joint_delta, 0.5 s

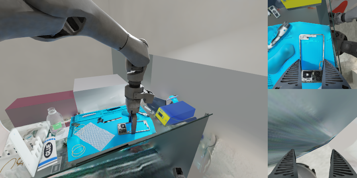R joints -68 0 0 -102 1 -55 0, 438 -229 -429, 48 1 -88, -1 -100 -1, 119. L joints -82 0 136 -84 -92 54 -45, 502 31 17, 0 6 -100, -98 -19 -1, 75. Base. Camera 49 27 436, 91 -1 -40, -1 -100 1

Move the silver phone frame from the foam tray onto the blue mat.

L500500501499500500500515 B500500500
